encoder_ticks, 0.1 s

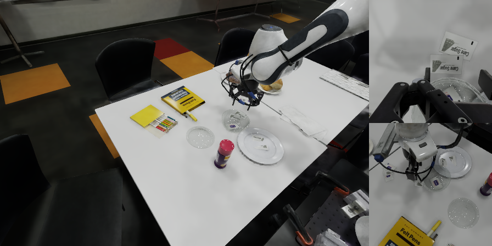R joints -21 35 11 -114 -13 149 -119, 598 -104 69, 0 -1 -100, -89 -45 0, 67. Camera 249 528 618, 53 -45 -72, -59 -80 7
1809,2442,2173,750,1895,3744,698,67

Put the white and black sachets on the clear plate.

1801,2462,2180,767,1891,3743,690,67
